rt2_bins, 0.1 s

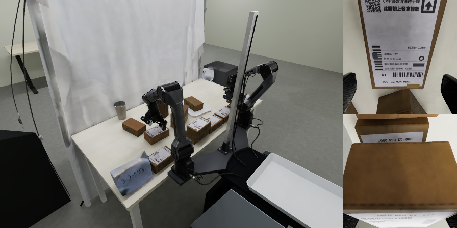R 149 -434 130, 3 -58 -82, 100 2 3, 83. L 323 173 96, -1 -25 -97, 100 -7 1, 98. Camera -414 759 815, 60 -57 -56, -69 -73 0

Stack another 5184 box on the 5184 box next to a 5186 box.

0 128 128 128 129 129 128 79 128 128 128 128 128 128 0
